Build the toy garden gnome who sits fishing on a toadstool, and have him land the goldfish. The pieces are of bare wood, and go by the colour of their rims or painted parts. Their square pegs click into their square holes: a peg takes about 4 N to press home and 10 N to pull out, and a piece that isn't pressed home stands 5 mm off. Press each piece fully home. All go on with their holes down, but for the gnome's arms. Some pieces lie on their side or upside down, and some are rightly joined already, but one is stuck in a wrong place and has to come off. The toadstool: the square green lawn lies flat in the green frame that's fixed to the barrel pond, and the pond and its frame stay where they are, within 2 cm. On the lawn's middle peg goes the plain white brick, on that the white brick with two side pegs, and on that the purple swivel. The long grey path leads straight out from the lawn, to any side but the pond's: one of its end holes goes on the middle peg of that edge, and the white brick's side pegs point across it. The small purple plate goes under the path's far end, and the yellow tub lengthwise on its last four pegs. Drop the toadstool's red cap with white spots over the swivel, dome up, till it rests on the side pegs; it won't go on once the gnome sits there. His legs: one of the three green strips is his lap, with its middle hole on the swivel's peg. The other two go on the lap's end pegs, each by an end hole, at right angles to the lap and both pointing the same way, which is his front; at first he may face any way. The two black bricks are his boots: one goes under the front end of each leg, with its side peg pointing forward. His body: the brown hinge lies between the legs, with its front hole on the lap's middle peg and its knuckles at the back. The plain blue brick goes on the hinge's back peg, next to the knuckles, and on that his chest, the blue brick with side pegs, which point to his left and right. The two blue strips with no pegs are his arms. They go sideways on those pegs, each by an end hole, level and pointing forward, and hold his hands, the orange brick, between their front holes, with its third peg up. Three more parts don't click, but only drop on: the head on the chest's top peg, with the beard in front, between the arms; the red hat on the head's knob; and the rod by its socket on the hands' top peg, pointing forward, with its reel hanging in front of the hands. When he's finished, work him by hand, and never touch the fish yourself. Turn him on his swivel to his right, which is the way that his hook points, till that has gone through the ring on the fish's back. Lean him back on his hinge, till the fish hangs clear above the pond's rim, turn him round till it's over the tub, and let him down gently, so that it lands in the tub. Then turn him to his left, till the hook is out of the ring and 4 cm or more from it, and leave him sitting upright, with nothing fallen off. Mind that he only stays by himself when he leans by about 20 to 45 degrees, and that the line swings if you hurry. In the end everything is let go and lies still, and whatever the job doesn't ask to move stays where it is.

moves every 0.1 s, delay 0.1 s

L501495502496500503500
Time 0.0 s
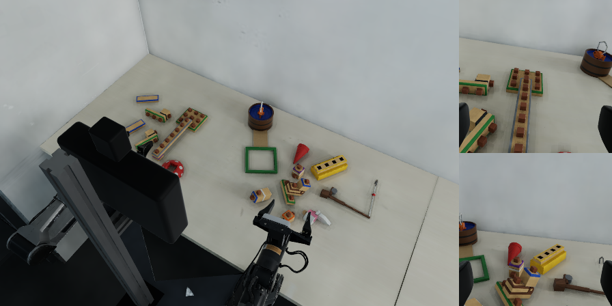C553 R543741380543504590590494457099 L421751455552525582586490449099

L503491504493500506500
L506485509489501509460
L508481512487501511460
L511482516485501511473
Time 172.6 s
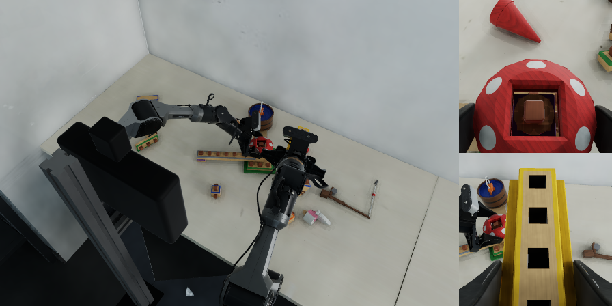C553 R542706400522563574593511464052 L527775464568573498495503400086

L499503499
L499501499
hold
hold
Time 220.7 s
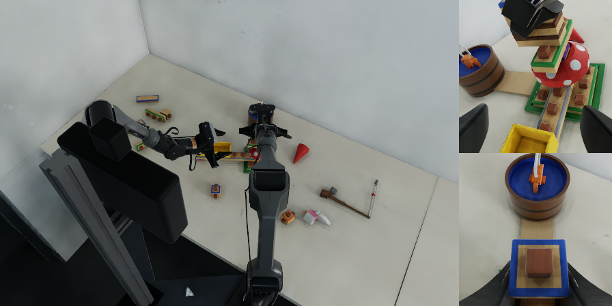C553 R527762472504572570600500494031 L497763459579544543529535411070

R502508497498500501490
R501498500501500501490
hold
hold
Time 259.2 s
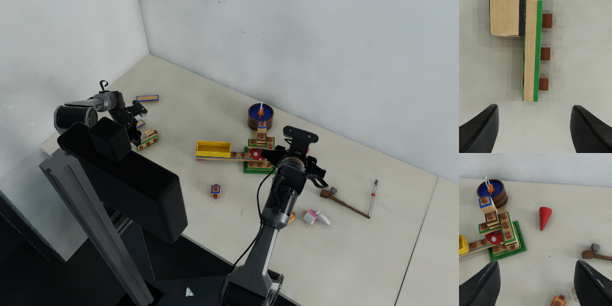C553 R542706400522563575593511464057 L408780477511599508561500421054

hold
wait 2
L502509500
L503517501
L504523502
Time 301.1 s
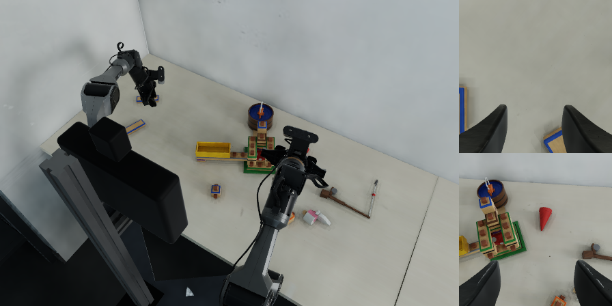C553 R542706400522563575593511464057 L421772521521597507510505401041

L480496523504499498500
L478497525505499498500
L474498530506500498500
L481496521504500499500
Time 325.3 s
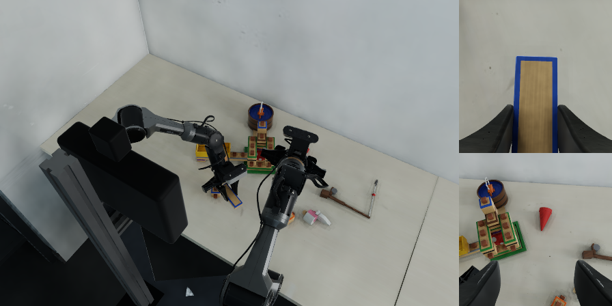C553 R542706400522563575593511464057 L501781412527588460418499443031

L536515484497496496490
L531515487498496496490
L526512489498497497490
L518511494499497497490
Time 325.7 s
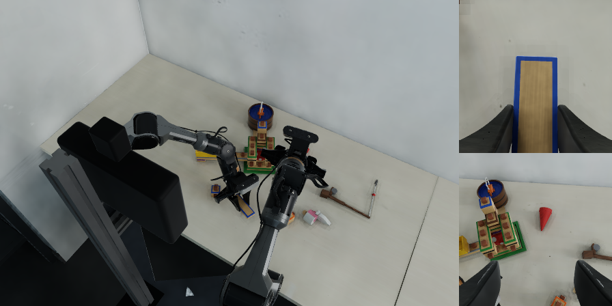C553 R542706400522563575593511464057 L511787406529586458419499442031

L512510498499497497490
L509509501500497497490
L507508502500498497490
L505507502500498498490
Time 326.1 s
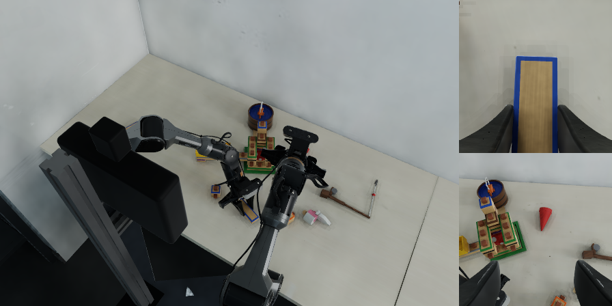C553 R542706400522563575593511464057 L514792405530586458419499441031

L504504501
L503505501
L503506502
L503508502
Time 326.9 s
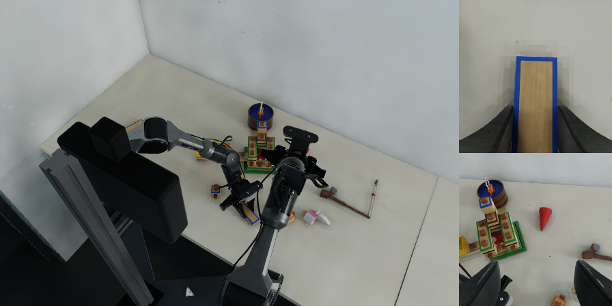C553 R542706400522563575593511464057 L514795405530585458419499441031

L502500501
L501500502
L501500501
hold
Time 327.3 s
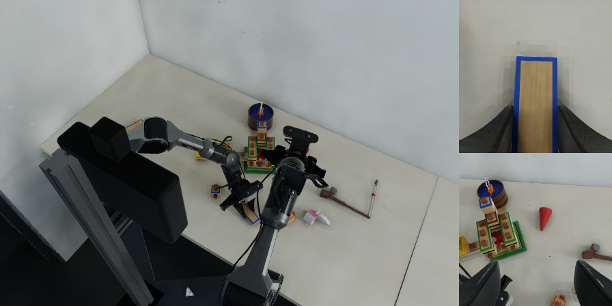C553 R542706400522563575593511464057 L515795405531585458420500440031

hold
hold
L500500501500500500514
L500500501500500500509
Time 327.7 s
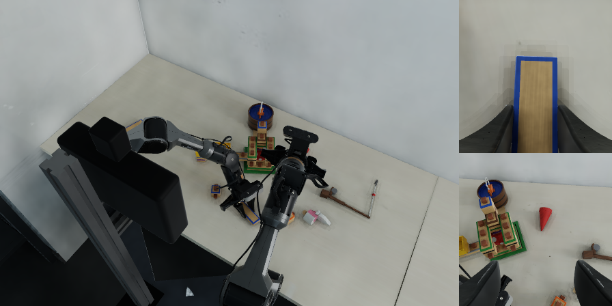C553 R542706400522563575593511464057 L515795405532585458420500439031

L500500501500500500507
hold
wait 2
R487507505502495502500 L496489506
R475514510505491504500 L492478512
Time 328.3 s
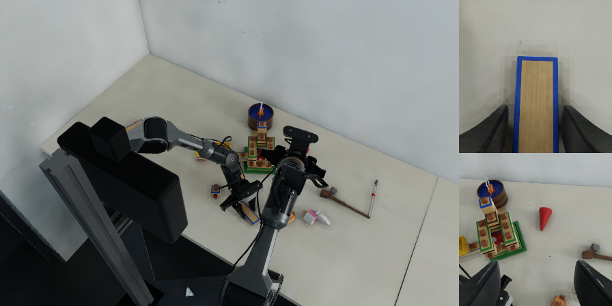C553 R542706400522563575593511464057 L515795405532585458420500439040

R469517514506489505500 L485471519500497501500
R470515516506489505500 L479468524499494502500
R474512515506491505500 L475470525498492503500
R473512516506491505500 L472475526497488505518
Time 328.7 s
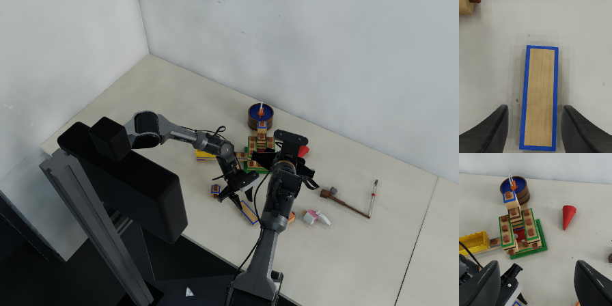C553 R534711404510560579595518474057 L511787411535585460423501436040

R470514516505490506500 L470479528496485506518
R475512514504492505500 L475485523496486506510
R473514515504492506500 L474487524495484506500
R469517517504492507500 L472487526495481506500
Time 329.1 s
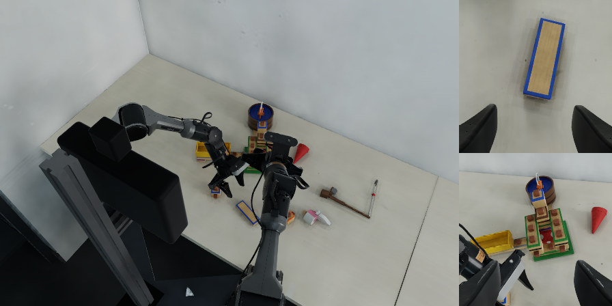C553 R525715409499556583596524485057 L504781420537585463435495424057

R476514513503494506500 L478490518496486505500
R475517512503494507500 L478490519495485505500
R471520514503494508500 L476491522495483506500
R465525515502493508500 L471490523493479507500
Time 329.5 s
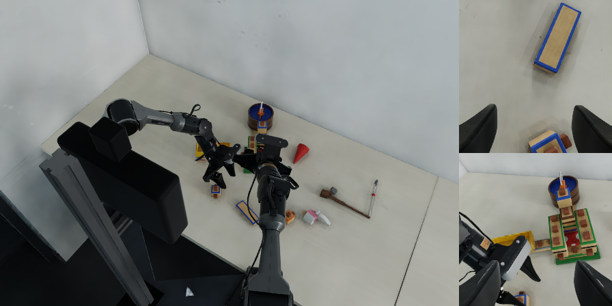C553 R517719412489551585595532493057 L497777428540585466451488414057

R464528514501493509500 L470491525493477507500
R465529512501495509500 L471492524492477506500
R465530510500496509500 L471493522492477506500
R467532508500497507500 L472493520492477506500
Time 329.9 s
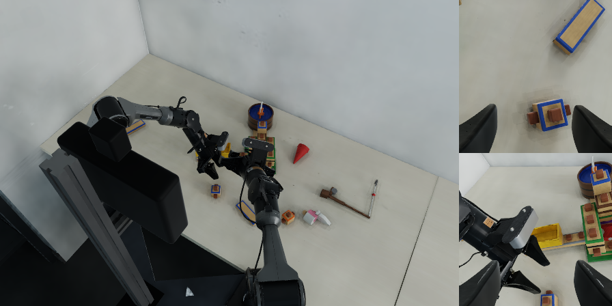C553 R505728417478549584591540501057 L488775436543586471476479405057

R469534506499498507500 L472493519492477506500
R471536504498500505500 L473494518492477506500
R473538502497500504500 L473496517492477505500
R476540499497501502500 L473496516491477505500
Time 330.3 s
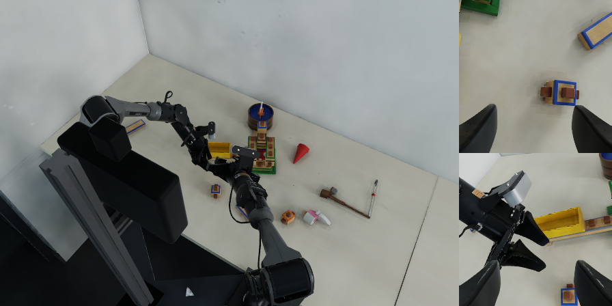C553 R495739418472548583589546503057 L480773443545586476504471404057

R478541496497503501500 L474497515491477505500
R487529497498503499500 L482497510494485503500
R491530495498503496500 L482497508494485503500
R491535494498503495500 L480498510493483503500
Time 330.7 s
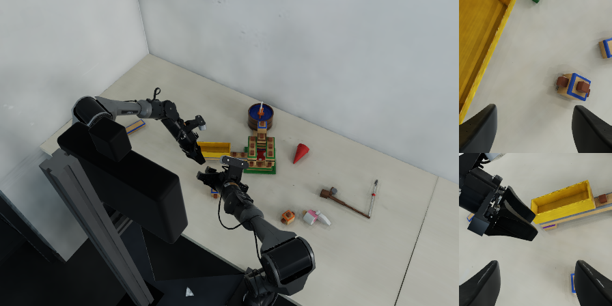C553 R488750418473550582588548500057 L473772449547586480528464411057

R493529494498502495500 L484498506494487503500
R495532492498502494500 L483498508494485503500
R495535490498503492500 L481498509493483503500
R497529491498502493500 L485498505495487503500
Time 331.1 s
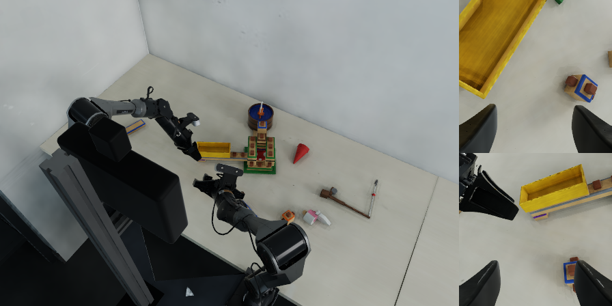C553 R485759416477553582590543497057 L468772452548586483544460420057

R500530490499503491500 L483499507494485503500
R501533488500503488500 L481499508493482503500
R503536487501503484500 L478499510491479503500
R506533487502503483500 L477499511491477503500
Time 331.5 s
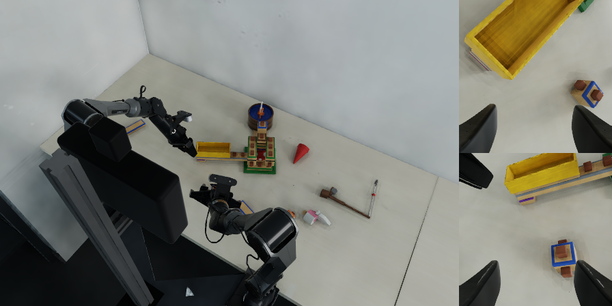C553 R484769413485555582594533494057 L463771455549586487560456433057

R507527490503502483500 L478499510491477502500
R506524492504501483500 L478499509491477502500
R505520494505500484500 L479500509491478502500
R503517496504499485500 L482499508492481502500
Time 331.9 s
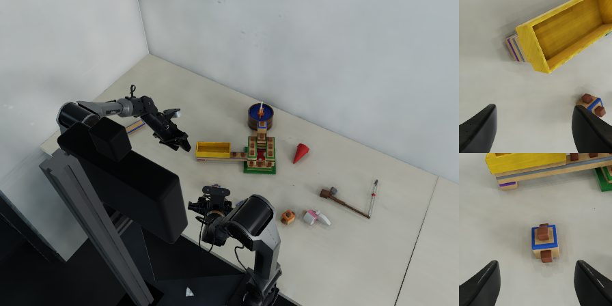C553 R485778410497554584598517493057 L456771459550586492576452456057

R503513497504500488500 L485499506493484501500
R502511500503500491500 L488499503495488501500
R500508503502500494500 L489500501495490501500
R499507505502499496500 L491500501496491501500
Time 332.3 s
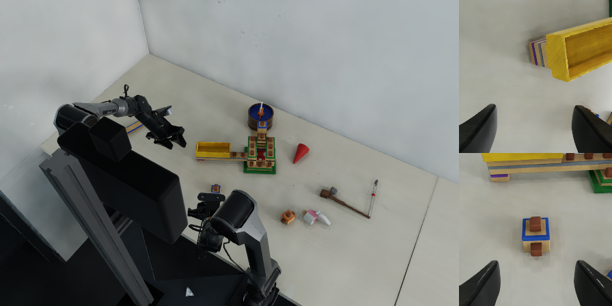C553 R486782410503551586600505494057 L451771462550586496583450474057

R498507505502499497500 L491500502496492501500
R497507505502499497500 L491499502496492501500
R498505505 L492499501497494501500
R499503503 L494499499498497501500
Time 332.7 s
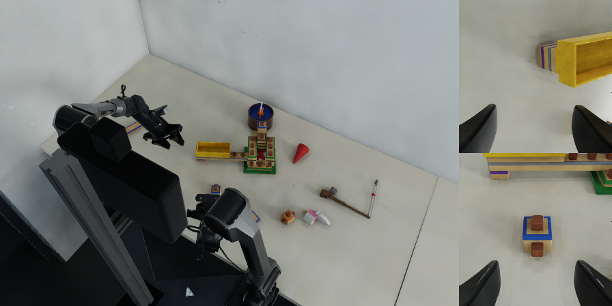C553 R485784411504550587600501495057 L449771463551586498585450484057

R500501502 L496500498
L497500497
L498500497
L498500497
L498500498
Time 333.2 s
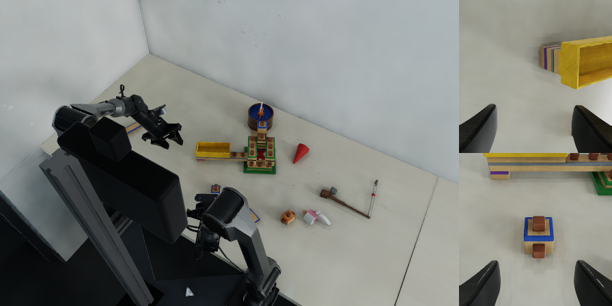C553 R485785411504549587600500495057 L448771463550586498586450487057

hold
hold
hold
hold
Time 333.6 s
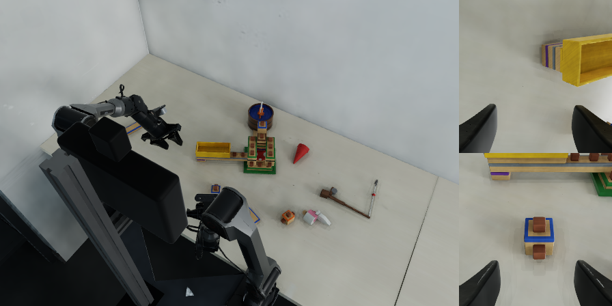C553 R485785412504549587600500495057 L448771463550587497586450486057

R501503505 L494500504497492500500
R502505509 L488500507494484500500
R501504508 L484500509492478500500
R499502505 L483501510491476500500
R498500502 L483501510491476500500
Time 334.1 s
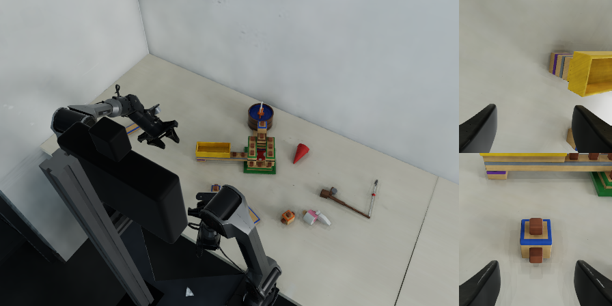C553 R486786414505549587600500495057 L444771465550587501587450504057

L482501510491476499500
L482501510492476499500
L483501511492476499500
L484500511492476499500
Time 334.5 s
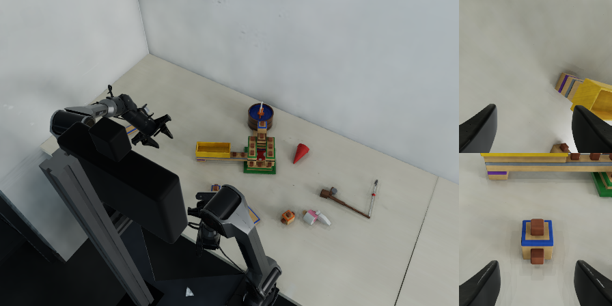C553 R485786414504549587600500495057 L438772468549587506581452532057

L483500512492476498500
L483501512492476498500
L483501512492476498500
L483501512492476498500
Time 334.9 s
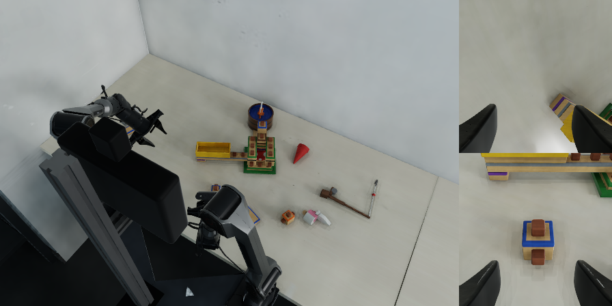C553 R485786414504549587600500495057 L432772471548587510569455557057

L483501512491475498500
L483501513492476497500
L482501514492476497500
L482501514492476497500
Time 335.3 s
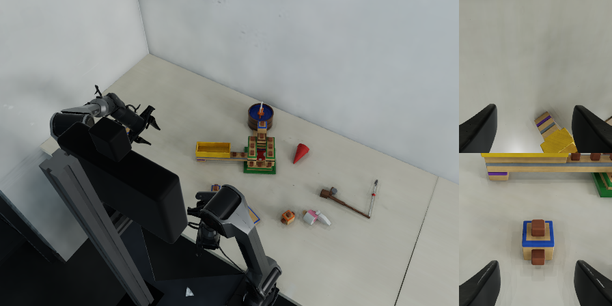C553 R485786414504549587600500495057 L427772474547587515549460578057

L483501515492475497500
L483501516492475496500
L482501518492476496500
L481500520493476496500
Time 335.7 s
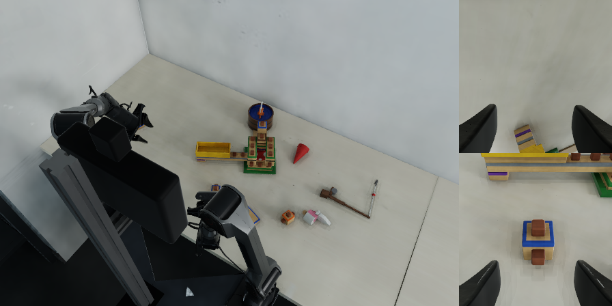C553 R485786414504549587600500495057 L421773477545587518524468591057

L481500520493475496500
L481500521493475496500
L480501522493475496500
L479501523494475496500
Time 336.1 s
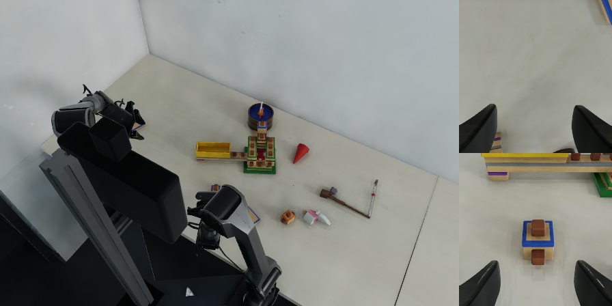C553 R485786414504549587600500495057 L415773481544587522498477597057

L479501523494475496500
L478502525494475495500
L477502527494475495500
L476503531494475495500
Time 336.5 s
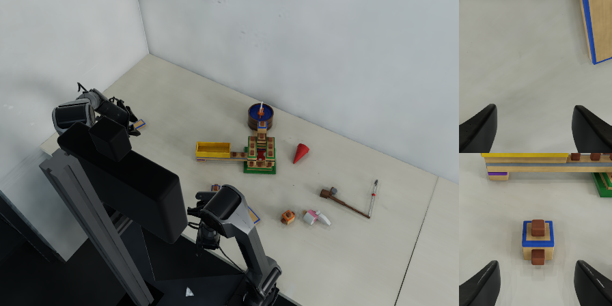C553 R485786414504549587600500495057 L409774486542587525471487595057

L476504533494475494500
L479507535496478495500
L483508533497482496500
L487507531498486497500
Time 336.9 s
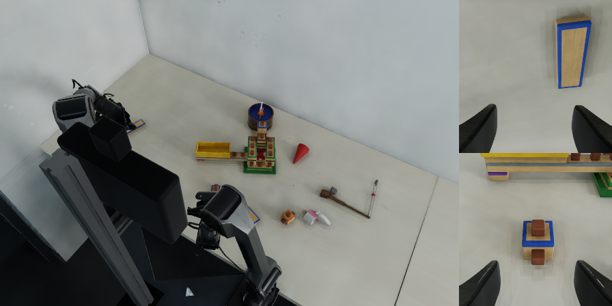C553 R485786414504549587600500495057 L402776494540587528448496585057

L490505527499489497500
L493504521500491498500
L497505516501494499500
L499506514501496500500
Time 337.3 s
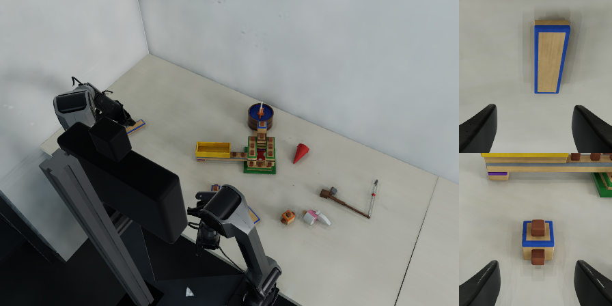C553 R485786414504549587600500495057 L400778500539587529440500580057

L500507514502497500500
L501507513
L503507513
L504507512
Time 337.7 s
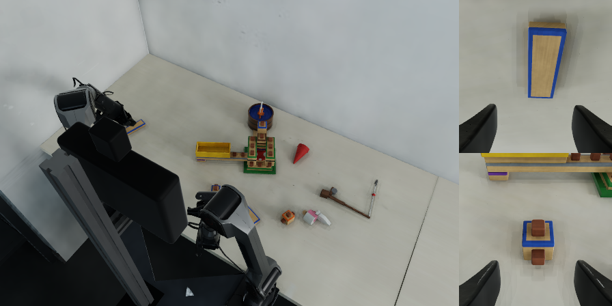C553 R485786414504549587600500495057 L399780502538587530437501578057

L503505511
L502503509
L501501508
L500500508
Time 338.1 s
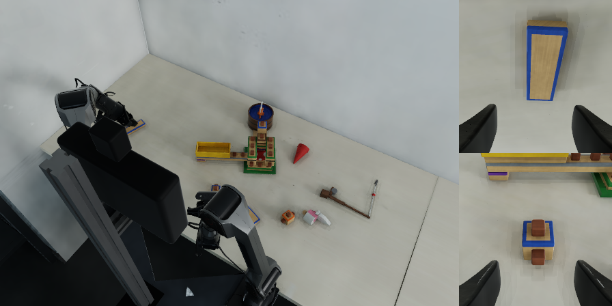C553 R485786414504549587600500495057 L400782503538587530437501578057

L500500508
L500500508
L500500506
L500500504
